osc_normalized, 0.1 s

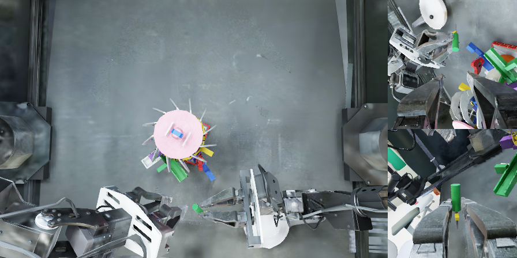R -137 -15 160, -6 100 -6, 85 3 -53, 11. L -111 40 237, -3 -62 -78, 32 74 -60, 29. Camera -4 6 721, 6 0 -100, 0 -100 0

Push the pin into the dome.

[0.003, -0.002, 0.000, 0.000, 0.000, 0.000, 1.00, -0.015, 0.002, -0.017, 0.003, -0.038, -0.050, 0.01]
